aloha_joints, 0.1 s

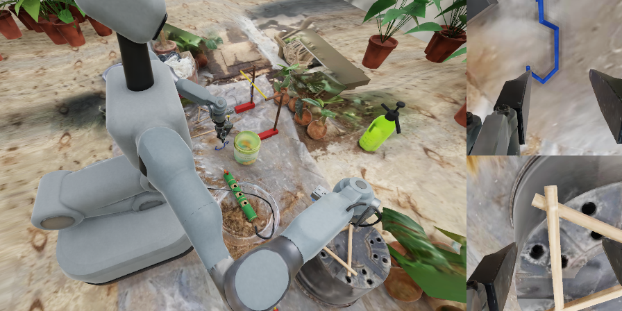R joints 9 17 -50 88 -11 7 -81, 447 -480 357, 4 -9 -99, 92 39 0, 65. L joints 52 -33 17 -95 -115 41 -55, 309 321 93, 0 0 -100, 19 -98 0, 43. Camera 61 -565 1149, 21 56 -80, 94 -35 0
[0.907, -0.584, 0.300, -1.662, -1.998, 0.712, -0.955, 0.42, 0.155, 0.295, -0.880, 1.540, -0.198, 0.119, -1.409, 0.64]

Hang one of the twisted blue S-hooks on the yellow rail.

[0.865, -0.559, 0.363, -1.663, -2.022, 0.684, -0.933, 0.43, 0.208, 0.296, -0.861, 1.479, -0.245, 0.203, -1.451, 0.63]
